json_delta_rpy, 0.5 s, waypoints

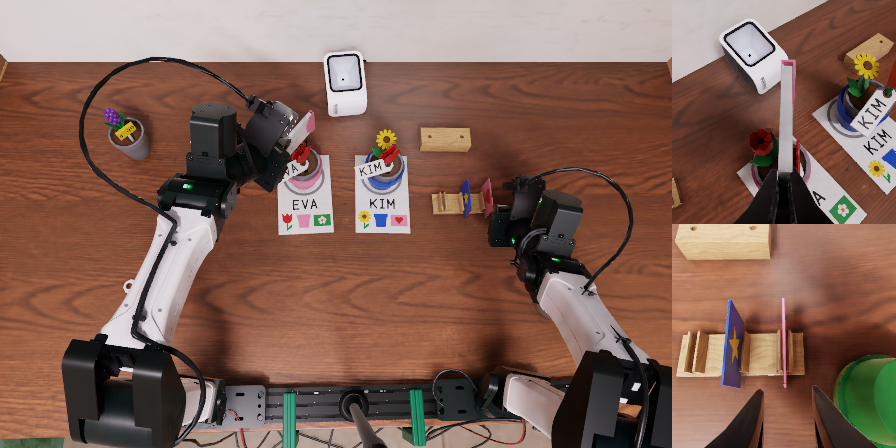R 342 -301 101, 70 0 -71, 0 -100 -1, 24. L 420 112 227, 63 -50 -60, -63 -77 -2, 6. Camera 32 51 926, 33 -3 -94, -2 -100 3

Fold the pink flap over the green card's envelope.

{"right": {"grip": 0.26}, "left": {"position": {"x": -3.1, "y": -1.7, "z": -1.8}, "rotation": {"roll": -0.8, "pitch": 1.0, "yaw": -0.7}, "grip": 0.00}}
